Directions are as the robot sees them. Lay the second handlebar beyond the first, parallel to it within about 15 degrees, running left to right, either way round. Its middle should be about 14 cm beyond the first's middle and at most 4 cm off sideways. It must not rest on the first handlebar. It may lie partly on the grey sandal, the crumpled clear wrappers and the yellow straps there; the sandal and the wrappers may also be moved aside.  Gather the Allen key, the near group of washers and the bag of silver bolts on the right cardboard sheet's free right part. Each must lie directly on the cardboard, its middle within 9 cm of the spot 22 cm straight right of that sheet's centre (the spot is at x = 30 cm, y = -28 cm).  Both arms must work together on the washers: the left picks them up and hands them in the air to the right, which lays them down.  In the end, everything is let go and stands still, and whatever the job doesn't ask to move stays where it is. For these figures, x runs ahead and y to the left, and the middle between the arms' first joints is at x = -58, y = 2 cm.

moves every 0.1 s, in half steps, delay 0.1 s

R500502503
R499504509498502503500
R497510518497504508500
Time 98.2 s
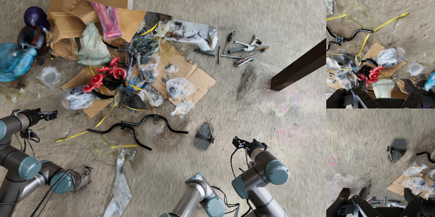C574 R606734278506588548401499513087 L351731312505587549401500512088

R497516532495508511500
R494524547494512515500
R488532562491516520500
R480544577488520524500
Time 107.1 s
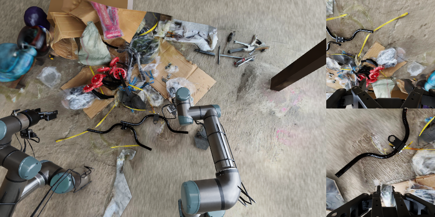C574 R527798332500600500445500584024 L351731312505587549401500512088

R501492498
R500494500
R500494500
R500496500
R500496500
R500496500
R500496500
R500496500
R500496500
R500496500
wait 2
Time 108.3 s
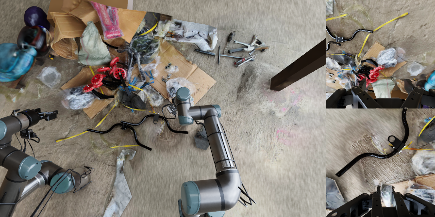C574 R527798332500600500445500584024 L351731312505587549401500512088

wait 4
R510506517498498499490
R534518563498490499490
R570540626498480499490
R616572688498468499490
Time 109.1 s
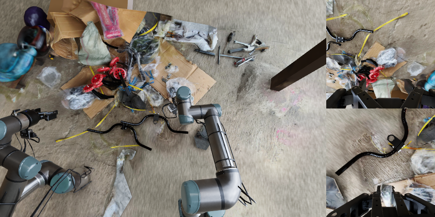C574 R529798336500600500443500582023 L351731312505587549401500512088

R604564665500472500490
R640588693500466500490
R669610704500460500490
R642594662500468500490
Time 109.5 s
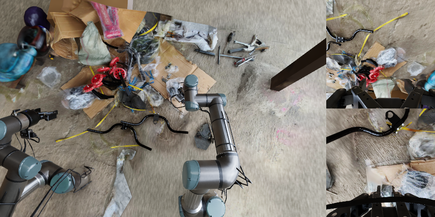C574 R544807359500600500433500574023 L351731312505587549401500512088

R659610662500466500490
R657610641500468500490
R637598615500472500490
R601574579498480499490
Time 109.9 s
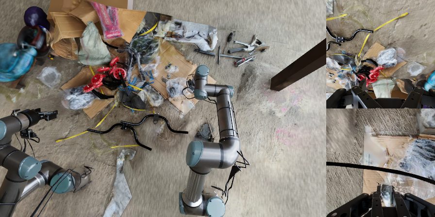C574 R563819378500600500423499564023 L351731312505587549401500512088

R562550547498488499490
R533530523498494499490
R516518512
R507512505
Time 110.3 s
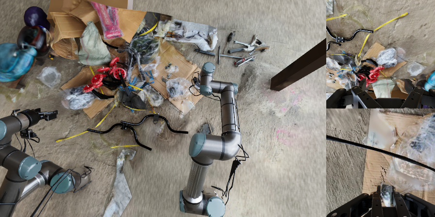C574 R570824384500600500420500560023 L351731312505587549401500512088

R504508501
R503508500
R503506500
R501506498
R501506498
R500506500
R500506500
R500506500
R500506500
R501506498
R501506498
R501504498
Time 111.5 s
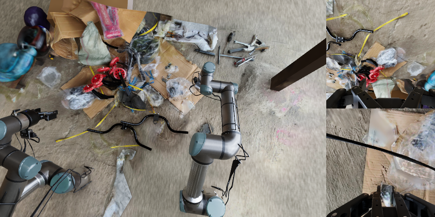C574 R571824384500600500420500560023 L351731312505587549401500512088

R500504500
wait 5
R498512499
R498524499
R500524500
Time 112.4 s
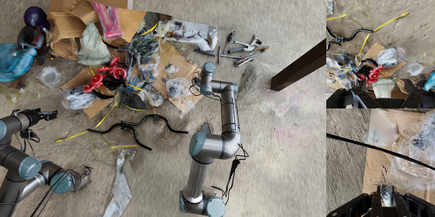C574 R571825384500600500420500560023 L351731312505587549401500512088

R500530497
R500534497
R500532497
R500530497
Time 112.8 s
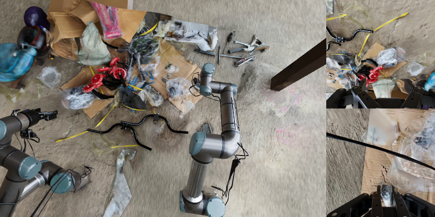C574 R571829384500600500420500560023 L351731312505587549401500512088

R500522497500500500518
R500516500500500500518
R500510500500500500518
R500506500500500500518
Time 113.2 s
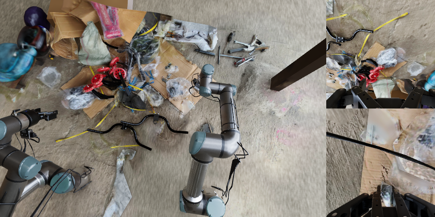C574 R571831384500600500420500560023 L351731312505587549401500512088

R500504497500500500518
R500502497
hold
hold
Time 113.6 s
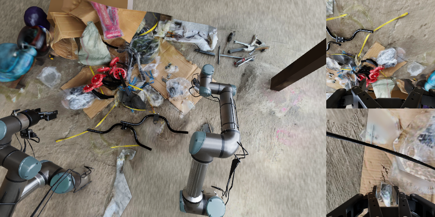C574 R571832384500600500420500560041 L351731312505587549401500512088

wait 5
R500486500
R500474500
R500462500
R499464502
R499458502
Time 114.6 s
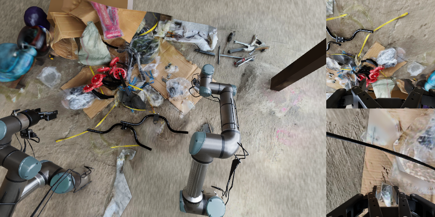C574 R571829384500600500420500560041 L351731312505587549401500512088

R500456500
R500452497
R500450497
R499448494
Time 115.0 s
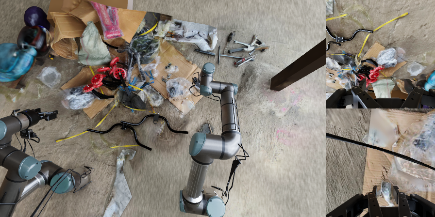C574 R570824383500600500420500560041 L351731312505587549401500512088

R500456497
R499456494
R499456492
R498456489
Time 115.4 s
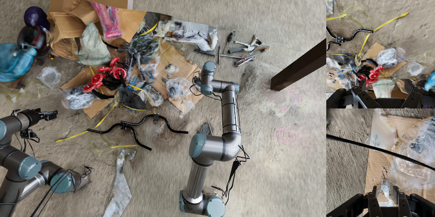C574 R570819383500600500420500560041 L351731312505587549401500512088

R499466492
R499476494
R500488497
R500494497
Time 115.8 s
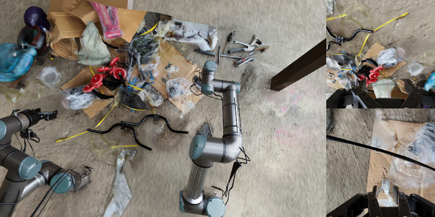C574 R570815382500600500420500560041 L351731312505587549401500512088

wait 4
R495502494
R486510475500502500500
R471524448500506500500
R456536417500508500500
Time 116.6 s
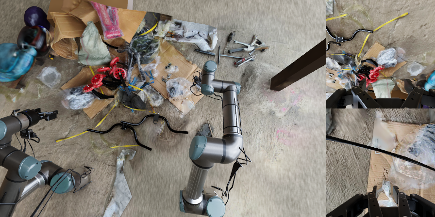C574 R570815380500600500420500560041 L351731312505587549401500512088

R444548386500510500500
R437554364500512500500
R435556353500512500500
R442552361500512500500
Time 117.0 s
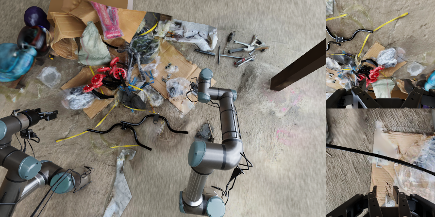C574 R563821366500600500423500564041 L351731312505587549401500512088

R454540386500510500500
R470528422502506501500
R482516453
R490508476
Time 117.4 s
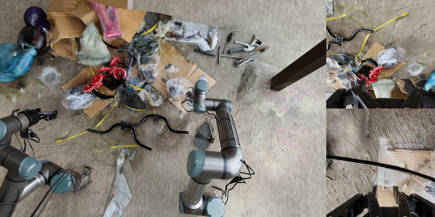C574 R558826353500600500425500566041 L351731312505587549401500512088

R495504489
R496502495
hold
hold
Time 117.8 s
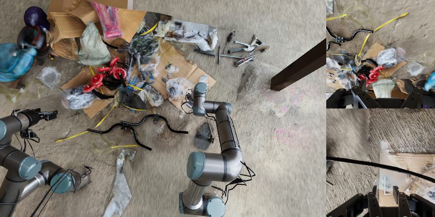C574 R557826351500600500425500567041 L351731312505587549401500512088

hold
hold
hold
hold
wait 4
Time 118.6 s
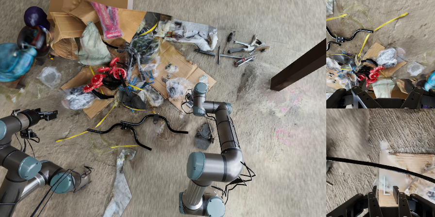C574 R557826352500600501425499567041 L351731312505587549401500512088

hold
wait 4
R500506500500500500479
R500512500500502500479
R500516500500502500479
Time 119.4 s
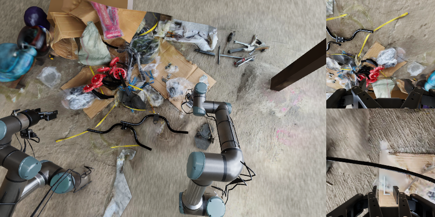C574 R557827352500600500425500567041 L351731312505587549401500512088

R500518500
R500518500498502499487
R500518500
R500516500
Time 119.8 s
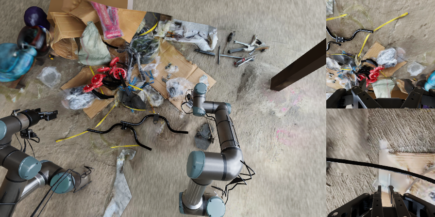C574 R557829352500600500426500567020 L351731312505587549401500512088

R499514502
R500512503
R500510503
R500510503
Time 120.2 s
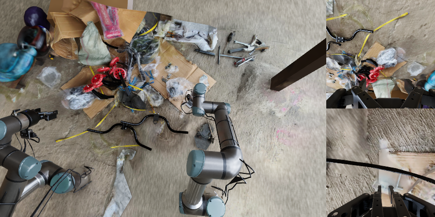C574 R557831352500600499426500567020 L351731312505587549401500512088

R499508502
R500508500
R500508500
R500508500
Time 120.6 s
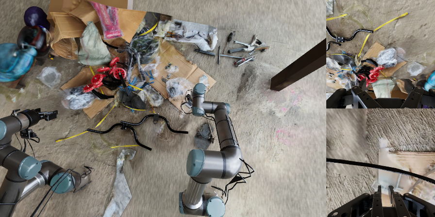C574 R557831352500600500426500567020 L351731312505587549401500512088

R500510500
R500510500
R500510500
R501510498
